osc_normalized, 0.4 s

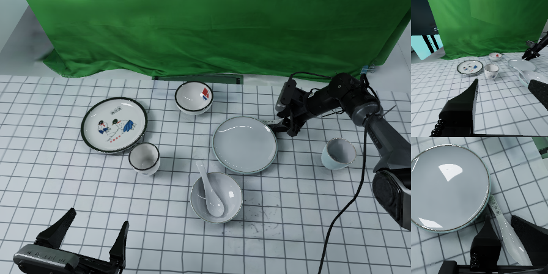R 528 -117 13, 14 47 -87, 96 -30 -1, 45. L 176 273 158, 96 -13 -25, -14 -99 -5, 99. Camera 85 63 676, 49 4 -87, 8 -100 0

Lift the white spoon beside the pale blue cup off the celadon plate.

[0.000, 0.004, -0.019, 0.002, 0.003, 0.003, 0.43, 0.000, 0.000, 0.000, 0.000, 0.000, 0.000, -1.00]
